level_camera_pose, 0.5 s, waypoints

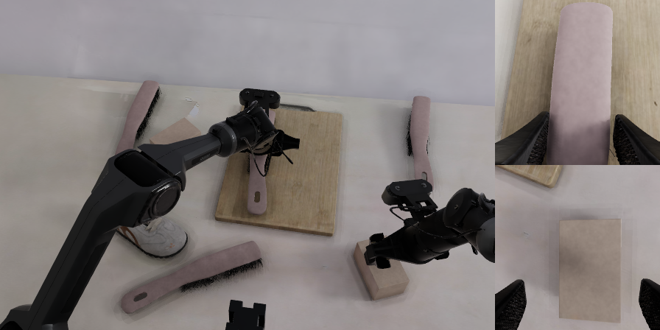R 250 788 453, -25 93 28, 95 18 25, 83. L 30 838 751, 8 83 56, 99 0 -15, 46. Camera 885, 0 77 64, 100 0 0
R563697363475593528595518525083 L507710438508583556599500485046

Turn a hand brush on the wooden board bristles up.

R562697363475593528595518525083 L507707438509582557599499485000
